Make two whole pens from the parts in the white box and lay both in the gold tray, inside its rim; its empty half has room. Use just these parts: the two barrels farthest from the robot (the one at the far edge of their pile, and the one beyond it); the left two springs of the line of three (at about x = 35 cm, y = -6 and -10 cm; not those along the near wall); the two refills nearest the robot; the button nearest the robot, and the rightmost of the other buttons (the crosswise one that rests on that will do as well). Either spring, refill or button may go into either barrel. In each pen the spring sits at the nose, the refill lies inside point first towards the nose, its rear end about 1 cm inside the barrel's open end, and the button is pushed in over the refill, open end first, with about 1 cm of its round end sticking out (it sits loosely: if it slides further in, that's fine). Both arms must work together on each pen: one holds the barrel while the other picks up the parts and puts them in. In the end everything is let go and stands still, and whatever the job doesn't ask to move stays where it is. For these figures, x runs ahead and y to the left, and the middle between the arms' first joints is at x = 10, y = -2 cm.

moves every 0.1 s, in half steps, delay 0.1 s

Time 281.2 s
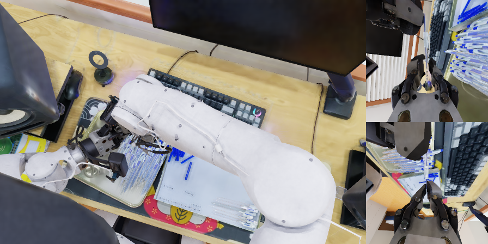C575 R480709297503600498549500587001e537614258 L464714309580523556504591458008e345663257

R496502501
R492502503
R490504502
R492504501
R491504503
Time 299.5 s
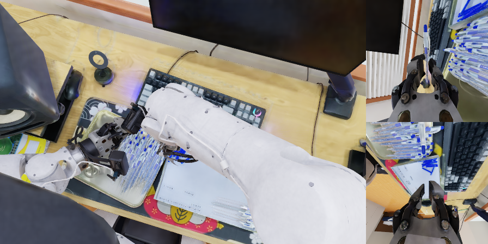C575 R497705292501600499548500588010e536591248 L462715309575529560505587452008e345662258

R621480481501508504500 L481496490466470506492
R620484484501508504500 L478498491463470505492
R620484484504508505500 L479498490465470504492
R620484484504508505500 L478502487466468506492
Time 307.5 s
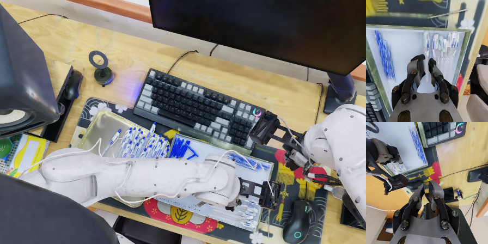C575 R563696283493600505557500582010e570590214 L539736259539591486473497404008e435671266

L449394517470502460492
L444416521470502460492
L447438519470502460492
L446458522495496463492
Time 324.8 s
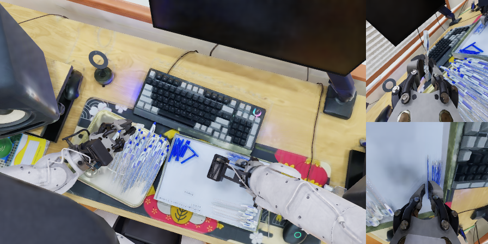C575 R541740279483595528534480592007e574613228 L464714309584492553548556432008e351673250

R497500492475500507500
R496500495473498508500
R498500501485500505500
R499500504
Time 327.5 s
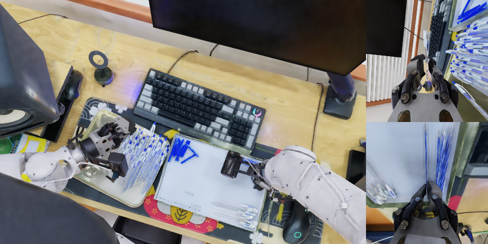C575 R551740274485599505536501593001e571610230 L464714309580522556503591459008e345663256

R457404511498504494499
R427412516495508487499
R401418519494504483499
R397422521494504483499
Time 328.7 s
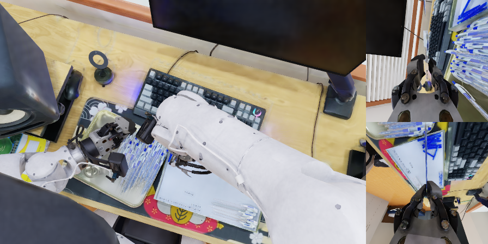C575 R503701284509599494550500587001e538587245 L464714309580522556503591459008e345663256

R491502503
R496500499
hold
hold
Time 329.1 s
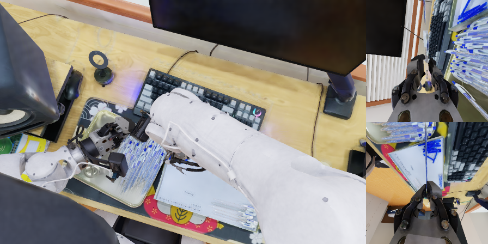C575 R501702285510599494550500587001e536588246 L464714309580522556503591459008e345663256

R492500503
R485502505499500498499
R484504508
R487504505
R480506509
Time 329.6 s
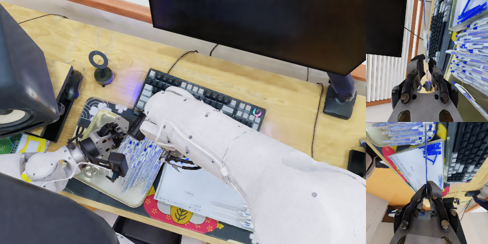C575 R499703286510599494550500587001e533589248 L464714309580522556503591459008e345663256

R471508515
R457514522
R446518528
R441520530
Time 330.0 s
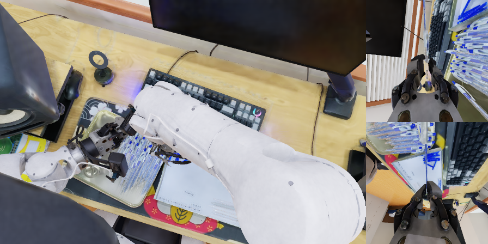C575 R493705290510599494550500587001e529592251 L464714309580522556503591459008e345663256

R441518532
R452516526
R462512518
R479506508
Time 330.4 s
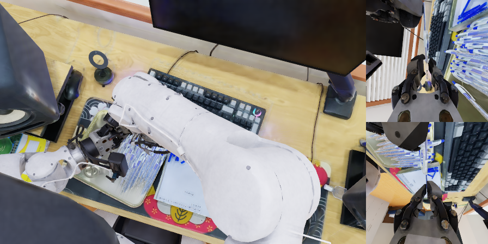C575 R483708296511599494550500587001e521598256 L464714309580522556503591459008e345663256

R492502501
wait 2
R496500499
R492502503
R491502503
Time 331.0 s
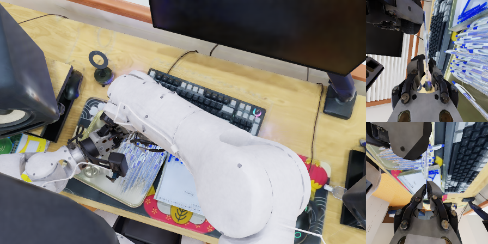C575 R481709297510599494550500587001e519599257 L464714309580522556503591459008e345663256

R492502503
R491502503e509518507
R491504505e509522507
R492502503
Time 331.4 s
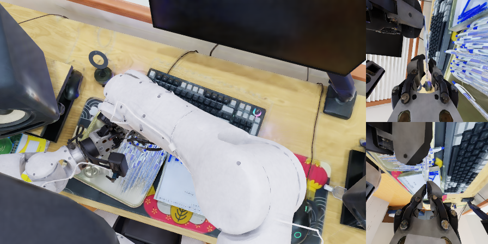C575 R479709297511599494549500587001e519601258 L464714309580522556503591459008e345663256

hold
hold
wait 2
R501500502500500500514
R501500502500500500509
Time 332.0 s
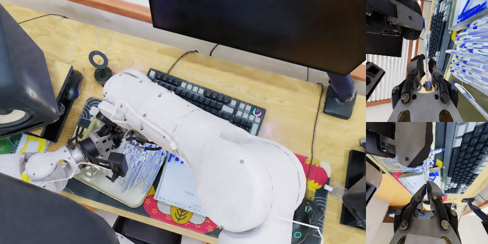C575 R478709298510599494550500587002e519602258 L464714309580523556503591459008e345663256

R501500502500500500505
hold
hold
hold
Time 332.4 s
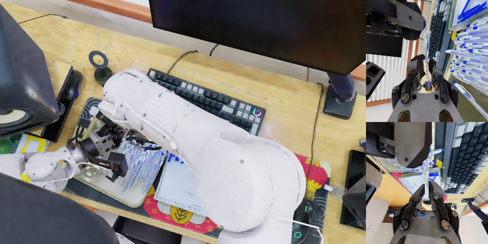C575 R478709298510599494550500587008e521601257 L464714309580523556503591459008e345663256

R537482480
R574462458
R586474462506506504500
R577498472510512511500
R572534480516520520500 L500500500489500483492
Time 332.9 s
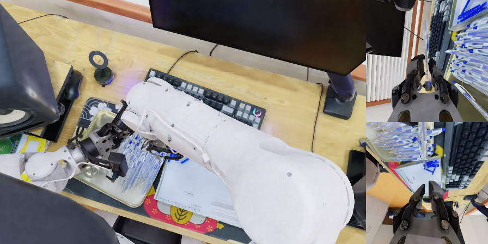C575 R491706292507600496552500586008e532596252 L464714309580522556503591459008e345663256

R567558491520526527500 L500500500481500466492
R566578489519528529500 L494508502478498463492
R562590490518528527500 L494508502476498464492
R543596489511522519500 L496508501476498464492
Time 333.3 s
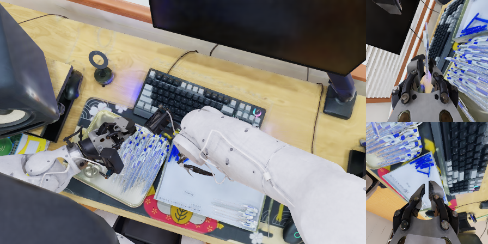C575 R504717292489598513566498575008e550599246 L465713308584510553524581447008e346666255

R523598487504514511500 L496508501478498463492
R510558492502506506500 L496508499478500463492
R506522494 L494508502476500464492
L496508501486498480492
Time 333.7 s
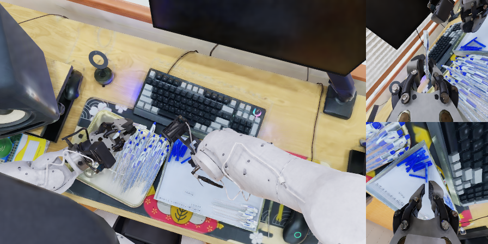C575 R508732290483597518572500569008e556609246 L465712309585494553545561435008e349670252

L497510499
L497506499
L498504501
L498504501
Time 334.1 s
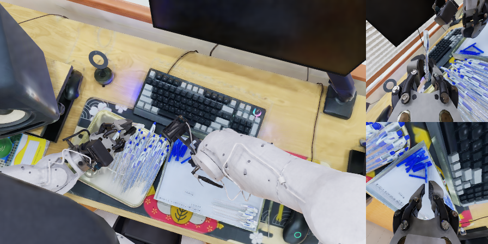C575 R508732290482597519572500569008e557610246 L464713309584491554549556433008e351672251

L498504501
L498504501
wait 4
R499516498 L500500500509500518492
R497530499 L500502500519500534492
R499532498 L500494500524502538492
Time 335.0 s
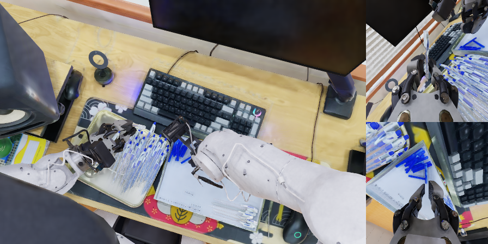C575 R508734290482597519572500569008e556611246 L464715309584497554543563436008e349671252

R500524500 L500494500523502539492
R501516502 L500494500523502539492
R501510502 L502494499523500539492
R500506500 L502496499522500537492
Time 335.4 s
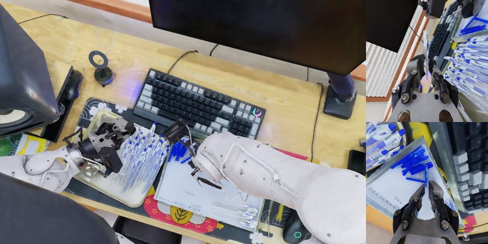C575 R508738290482597519572500569008e556614248 L464715309583513554521583448008e346665256

L502494499524502536492
R499502503500498500491 L500494500514502520492
R499500503500498500491 L502492499
hold
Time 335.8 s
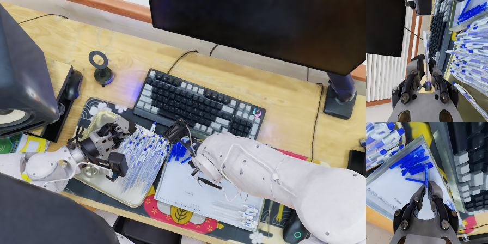C575 R508739290482597519572500569004e556614248 L464714309580522556504591459008e345662258

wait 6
R497456499
R494412500
R472386504491486488496
R454384502483470476496
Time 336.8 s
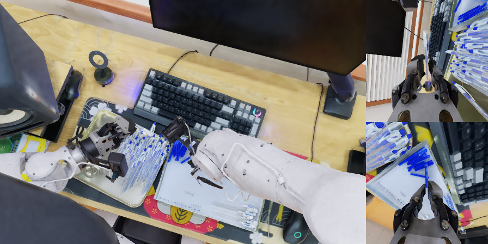C575 R507728289484598515571501571004e554607246 L464714309580522556504591459008e345662258

R436386506484462474496
R435390509484464474496
R432432518489476483496
R435474532497488492496
